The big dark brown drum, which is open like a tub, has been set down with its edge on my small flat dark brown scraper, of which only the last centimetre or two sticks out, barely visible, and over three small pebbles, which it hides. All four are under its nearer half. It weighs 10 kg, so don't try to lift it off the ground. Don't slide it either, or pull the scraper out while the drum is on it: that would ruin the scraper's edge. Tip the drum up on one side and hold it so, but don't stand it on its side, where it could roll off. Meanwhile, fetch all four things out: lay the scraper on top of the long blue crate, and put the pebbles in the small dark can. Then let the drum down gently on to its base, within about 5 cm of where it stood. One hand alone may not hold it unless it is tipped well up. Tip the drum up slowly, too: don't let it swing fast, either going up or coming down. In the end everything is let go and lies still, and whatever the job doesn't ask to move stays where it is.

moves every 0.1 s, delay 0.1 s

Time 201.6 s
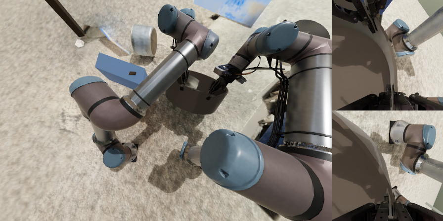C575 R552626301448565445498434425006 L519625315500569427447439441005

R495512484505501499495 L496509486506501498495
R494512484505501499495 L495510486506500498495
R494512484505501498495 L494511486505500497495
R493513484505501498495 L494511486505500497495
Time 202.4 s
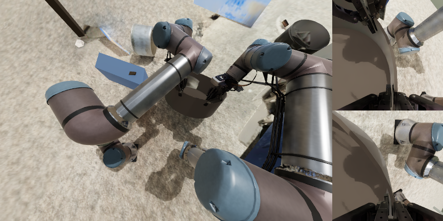C575 R549632293449571451496441419006 L517631307502575434445446436005

R493514485505500498495 L494512487506500497495
R493514485505500498495 L494512487506500497495
R493514485505500498495 L494513487505500497496
R493515486505501498495 L494513487505500497495
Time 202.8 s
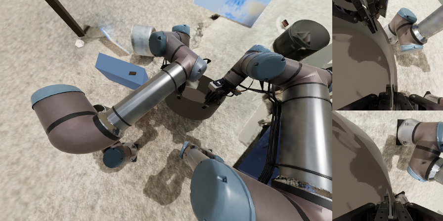C575 R548635290451574454495445417006 L515634304504578438444450434005

R494515486505501498495 L494513487505500497496
R494515486505501498495 L494513487506500497496
R494515486505501498495 L494513488506500497495
R494515486505500498494 L495513488506500497495
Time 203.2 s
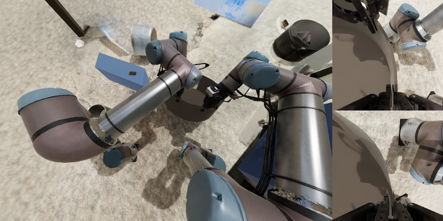C575 R546639287452577458493449414006 L514638301505580441443454432005

R494516487505500498494 L494513488506500497495
R494516487505500498494 L494513488506500497495
R494516487505500498494 L495513489505500497495
R495512490504500498494 L496510492504500498496
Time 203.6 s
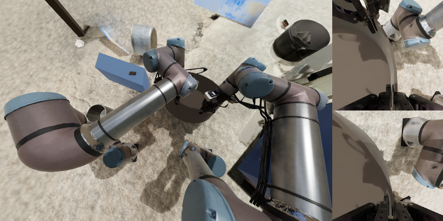C575 R545642284453579461493452413006 L512641298507583444442458430005

R496512491504500498494 L496509492504500498496
R496511491504500498494 L497508493504500498495
R497510492503500498494 L497508493504500498495
R497510492503500498494 L497507494504500498495
